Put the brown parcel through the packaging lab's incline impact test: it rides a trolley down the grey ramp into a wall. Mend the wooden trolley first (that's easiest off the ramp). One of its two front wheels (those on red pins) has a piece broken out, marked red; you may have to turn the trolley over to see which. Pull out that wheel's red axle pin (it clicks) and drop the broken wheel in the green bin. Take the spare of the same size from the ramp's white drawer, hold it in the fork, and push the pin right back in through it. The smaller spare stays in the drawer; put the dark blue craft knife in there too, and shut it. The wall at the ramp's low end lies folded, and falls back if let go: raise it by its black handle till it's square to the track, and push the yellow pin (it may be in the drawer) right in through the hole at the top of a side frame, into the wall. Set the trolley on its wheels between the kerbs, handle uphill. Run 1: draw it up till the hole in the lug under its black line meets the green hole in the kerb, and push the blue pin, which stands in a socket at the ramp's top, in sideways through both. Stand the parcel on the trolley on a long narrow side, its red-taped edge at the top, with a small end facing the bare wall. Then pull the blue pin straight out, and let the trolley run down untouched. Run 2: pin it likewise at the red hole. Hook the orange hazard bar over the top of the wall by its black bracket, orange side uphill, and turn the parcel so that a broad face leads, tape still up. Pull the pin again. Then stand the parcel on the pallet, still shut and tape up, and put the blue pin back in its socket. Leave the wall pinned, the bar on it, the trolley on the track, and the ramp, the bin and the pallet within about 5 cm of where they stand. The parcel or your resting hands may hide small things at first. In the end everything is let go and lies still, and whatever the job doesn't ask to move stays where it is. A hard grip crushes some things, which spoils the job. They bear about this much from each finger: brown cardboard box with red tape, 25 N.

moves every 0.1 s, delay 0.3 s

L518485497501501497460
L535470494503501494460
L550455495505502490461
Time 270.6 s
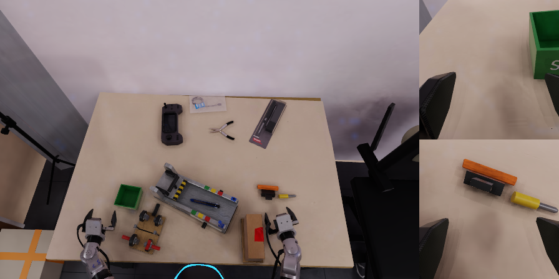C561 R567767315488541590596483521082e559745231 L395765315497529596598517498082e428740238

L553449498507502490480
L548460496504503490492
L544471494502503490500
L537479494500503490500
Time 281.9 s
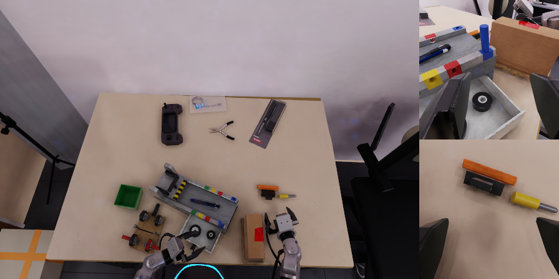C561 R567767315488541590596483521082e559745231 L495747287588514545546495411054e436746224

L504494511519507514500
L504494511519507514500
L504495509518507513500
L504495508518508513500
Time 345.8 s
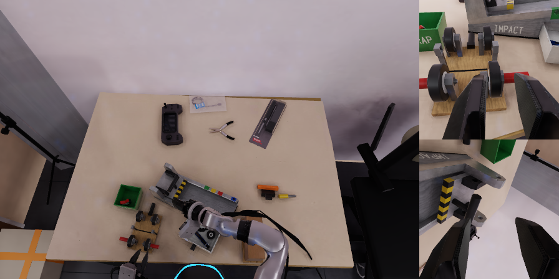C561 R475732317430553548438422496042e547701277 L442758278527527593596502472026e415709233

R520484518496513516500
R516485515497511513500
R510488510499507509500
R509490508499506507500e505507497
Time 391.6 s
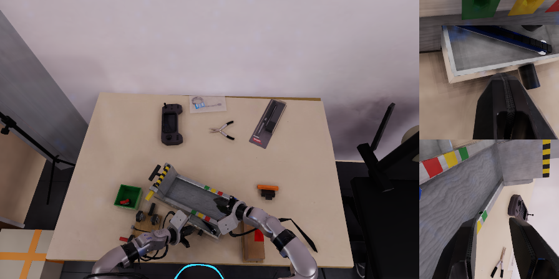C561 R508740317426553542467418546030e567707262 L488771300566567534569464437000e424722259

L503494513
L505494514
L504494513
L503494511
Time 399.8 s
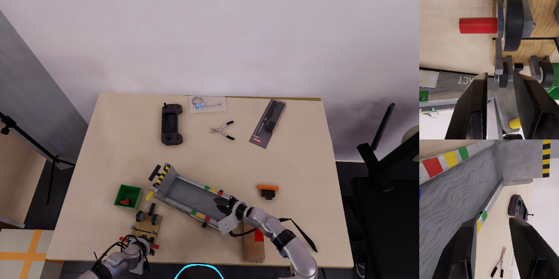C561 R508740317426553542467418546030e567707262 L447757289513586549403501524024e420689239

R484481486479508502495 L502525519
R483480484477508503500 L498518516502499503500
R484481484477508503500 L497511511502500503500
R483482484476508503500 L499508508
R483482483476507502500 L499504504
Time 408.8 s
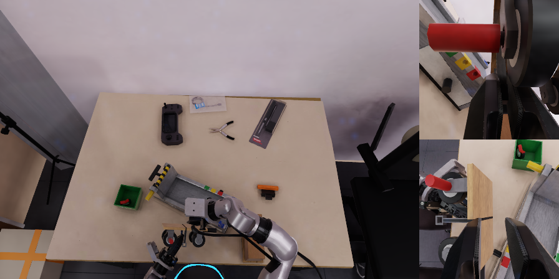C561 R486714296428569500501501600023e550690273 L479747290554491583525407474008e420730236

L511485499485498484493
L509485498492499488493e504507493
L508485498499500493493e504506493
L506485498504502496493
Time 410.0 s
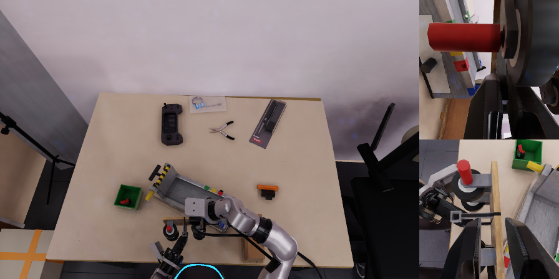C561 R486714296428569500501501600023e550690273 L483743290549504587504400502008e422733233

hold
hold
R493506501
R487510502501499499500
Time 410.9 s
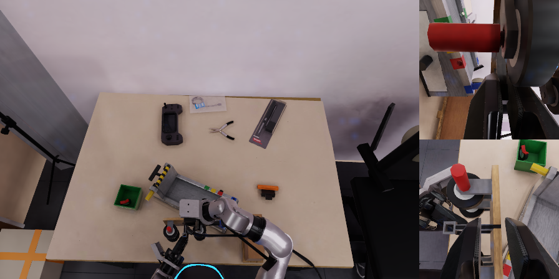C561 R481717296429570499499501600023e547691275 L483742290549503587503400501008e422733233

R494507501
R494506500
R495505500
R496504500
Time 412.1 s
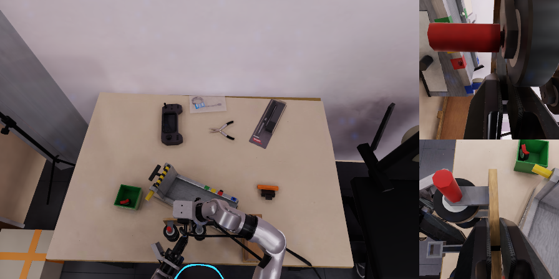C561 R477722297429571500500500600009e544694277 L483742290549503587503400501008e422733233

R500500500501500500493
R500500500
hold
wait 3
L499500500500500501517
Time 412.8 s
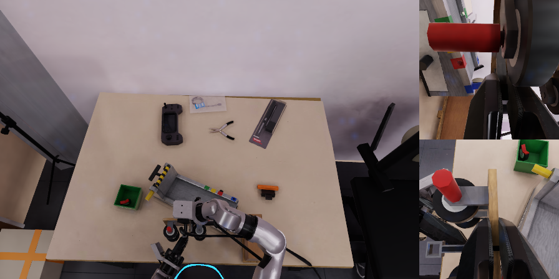C561 R477722297429571500499500600008e544694277 L483742290549503587503400501008e422733232

L499500500500500500517
L500500500500500500514
R499498499 L500502500
R499498500 L500503500
R499498500 L500503500
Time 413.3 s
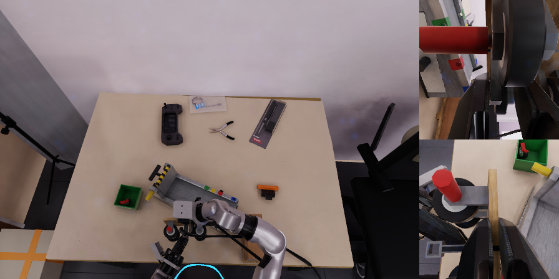C561 R477723297430571501500499600008e544694277 L483742290549501587503400500022e422733233

R499498500 L500503500
R498498503503500500493 L493502486
R498498505507501499493 L486502473500500501500
R498499505507501498493 L487500474
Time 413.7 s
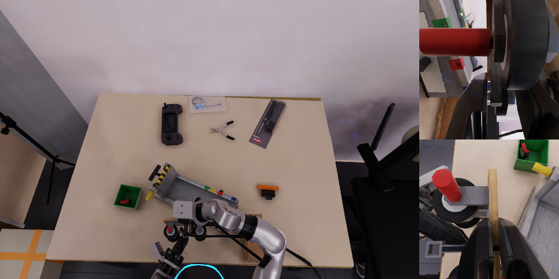C561 R477723297430571500500500600008e544694277 L483742290549502587503400500024e422732232

R497500507511501497493 L486503478502502503500
R497500509513502495493 L483511478500502506500
R497500509514502495493 L481519478498502508500e494475487
R498500510515503495493 L479522480498502509500e497480488
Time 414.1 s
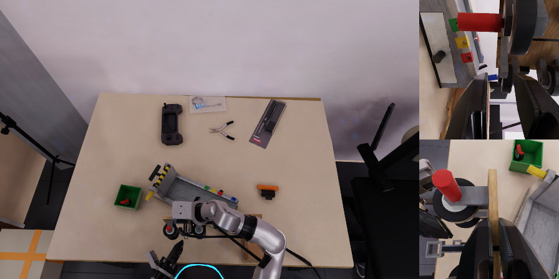C561 R476722298430571505500494600008e543694277 L479743283549504587505400501024e419726228

R498501511515503495493 L476524483500503511500
R498501511515503495493 L475525485500503512500
R497500512517503495493 L469518490502503510500
R497500514520504494493 L463510496505503508500
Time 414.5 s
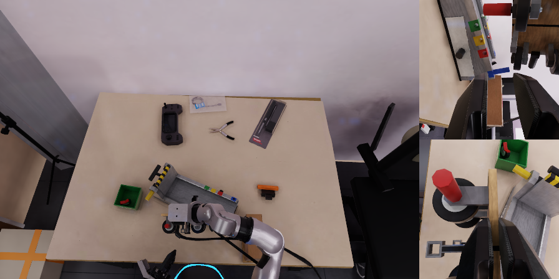C561 R475722301434573517502479598008e542692277 L472749276550510586515401503024e417718223

R498499512516503495493 L469503502506503506500
R499500511514503495493 L470491511509504504500
R499501512514504496493 L469485513509504501500
R498502512516504496493 L463483513509503500500
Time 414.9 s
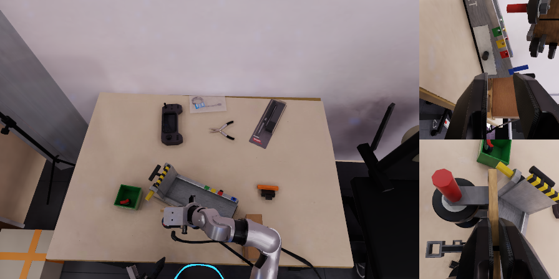C561 R474722304439573532502461592008e539691277 L461756272551515585526403501024e419713215

R498502513517504496493 L462481515509504499500
R499503514517504495493 L462481515509503499500
R499504514516503495493 L460480514509502498500
R500502511512503496493 L470487509505500499500
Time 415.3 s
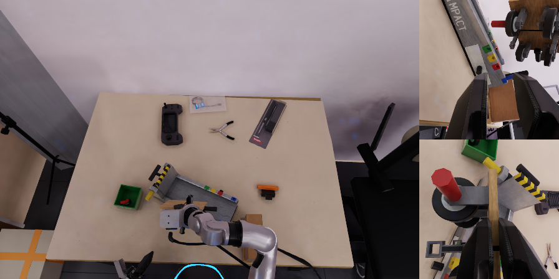C561 R473722307444570545503448585008e537691278 L451751277555505584526404489024e422714209

R500504513515503496493 L481494504
R498507515519504495493 L491497500e506510495
R497510518523505494493 L494498500e508512494
R498511519525505493493 L494499500
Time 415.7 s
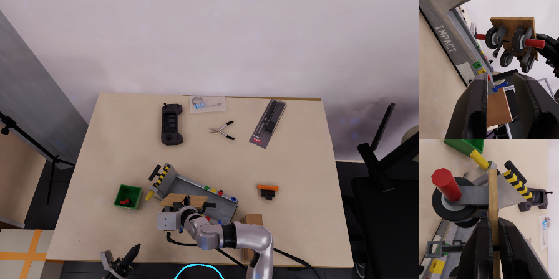C561 R473724310449565556501436576008e533692279 L442746281558496581523405479024e422719210

R499513520525506493493 L494500500
R500514521526506494493 L495500500
R499515521526506494493 L496499501e508514496
R500514521527506493493 L498499500e510516496
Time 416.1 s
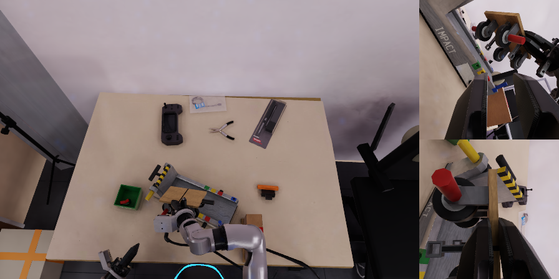C561 R471729314455555571498420560008e528697280 L441745281558496581523405479024e424721208

R499513519525505494493
R500510517523504494493
R500506515520503495493
R499501509515501497493 Le508513499
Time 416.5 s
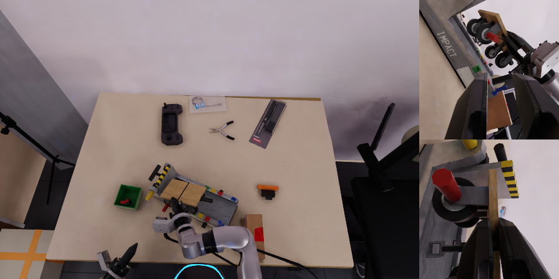C561 R469736319463539584494408540008e522706280 L440745281556496582523405479024e426724207

R499500508512501498493 Le509515499
R499500506511501498493
R499501506512501497493
R499501506512501497493
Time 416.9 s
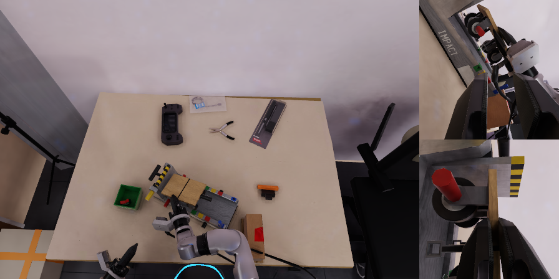C561 R469740323467526591490404524008e517712278 L440745281556496582523405479024e426725207

R499501506512501497493
R498501505512501497493 Le507512501
R498498504510500498493 Le508513501
R499496502507499498493
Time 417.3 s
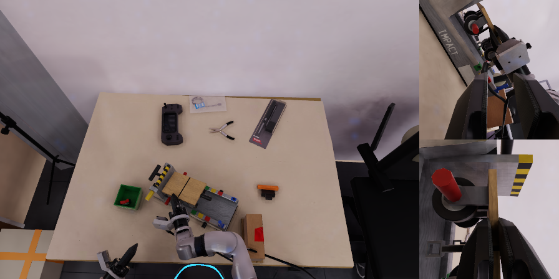C561 R469743324470520593488402517008e515715277 L440745281557497582524405480024e428728207

R500494501505499499493
R499495500505499499493
R500495501505500499493
R499495500505499499493
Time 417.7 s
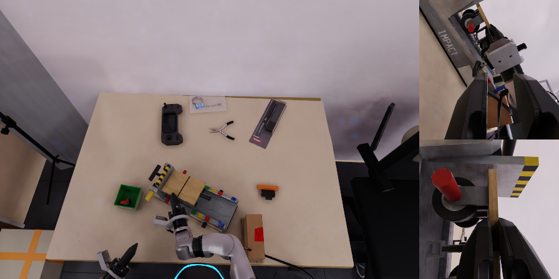C561 R468744325471515594487402512008e514717276 L440745281557497582524405480024e429730207

R500496500503499499493e498496500
R500498499e498496500
hold
hold
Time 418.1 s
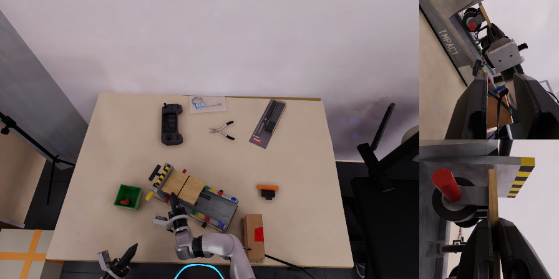C561 R468743326470512595486401509008e514717276 L440745281557497582524405480024e430730207

hold
hold
hold
hold
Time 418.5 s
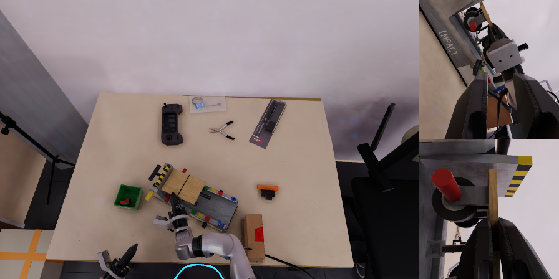C561 R468742326470512595486401508008e513716276 L440745281557497582524405480024e430731207

hold
hold
hold
hold
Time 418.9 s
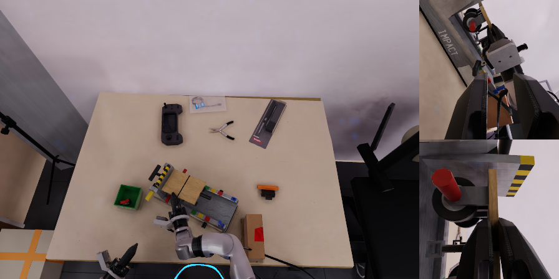C561 R468743326470512595486401508008e513717276 L440745281557497582524405480024e430731207

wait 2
R500503500
R499506500501500501493
R499508500502500501493
R499507500
R499504501
R499506500
R499507499
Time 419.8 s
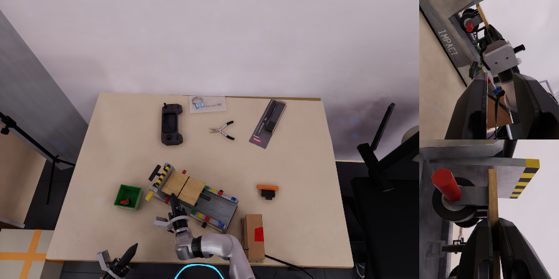C561 R468745325470512595487401508008e513718275 L440745281557497582524405480024e430731207

R499507499
R499507500
R499506500
R500506500
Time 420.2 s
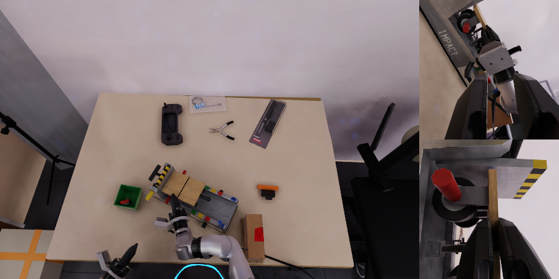C561 R468747325470511595487401507008e513719275 L440745281557497582524405480024e430731207

R499507499
R499507499
R499504499
hold
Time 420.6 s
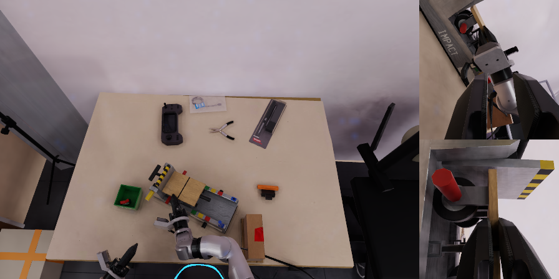C561 R468749326470511595487401507008e512721274 L440745281557497582524405480024e430731207

hold
hold
hold
hold
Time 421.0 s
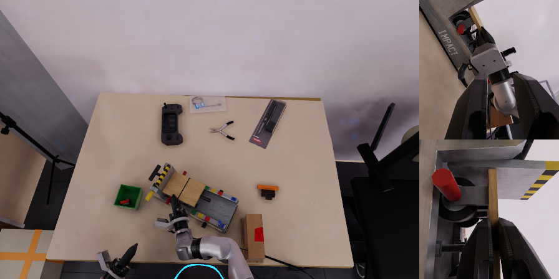C561 R468750326470510595487401507008e512721274 L440745281557497582524405480024e430731207

hold
hold
hold
R500500500500500500514
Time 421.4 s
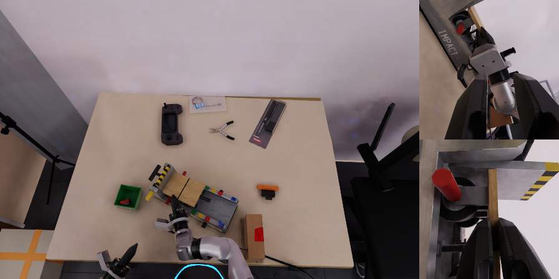C561 R468750325470510595487401506008e512722274 L440745281557497582524405480024e430731207

R500500500500500500514
R500501500500500500512
R501503500
R500502500
R500502499
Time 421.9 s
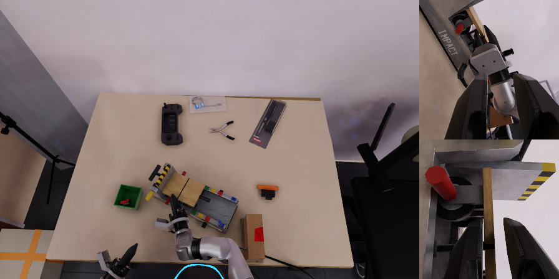C561 R468749326469508595487401505020e512722274 L440745281557497582524405480024e430731207

R500502500
R505498486499500501500
R510495472499499502500
R509496475
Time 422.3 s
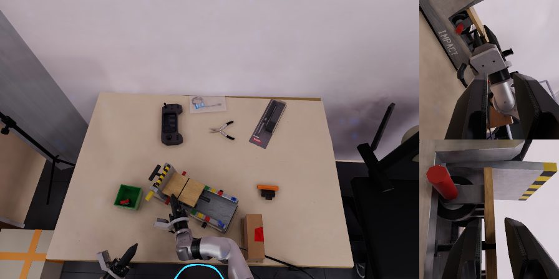C561 R468749326470509595487401505021e512722274 L440745281557497582524405480024e430731207

R506486481497495506500 L510496504507505503500
R505476486496491511500 L519492508513509506500e503515511
R506470485494487516500 L526491510517512508500e503518515
R502466482494485518500 L528492509517513509500
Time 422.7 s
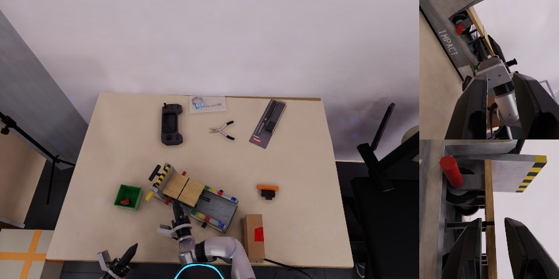C561 R471748319469509595488401505021e517723275 L440745282557496582524405479024e430731208

R501465482493484519500 L528492509517513510500
R500465482493483519500 L529492509517513510500
R505467483493484519500 L529491509517513509500
R508469484493485519500 L529492509517514509500
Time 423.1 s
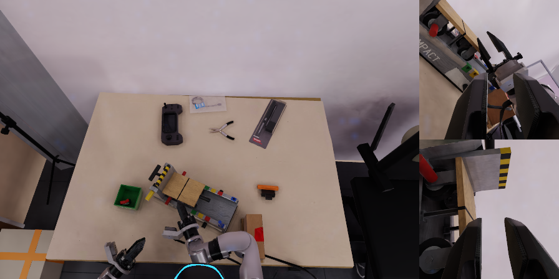C561 R475739316457507590502400509021e528719278 L448741285568486572527414457024e430736213

R516470487492488518500 L529492509518514510500
R521472489492489517500 L529492508518513510500
R528477492491491515500 L527493508516512509500
R531483493491492514500 L526493507515512509500
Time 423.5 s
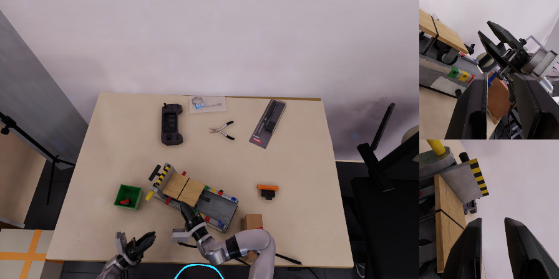C561 R479731313443504582520404519021e542713278 L457738289579479558527428436024e430740220

R524488494492494511500 L520496505511510507500
R524491495493495509500 L517497505510509506500
R528493497492496508500 L517496505511509506500
R536493501492498508500 L519495506512509506500
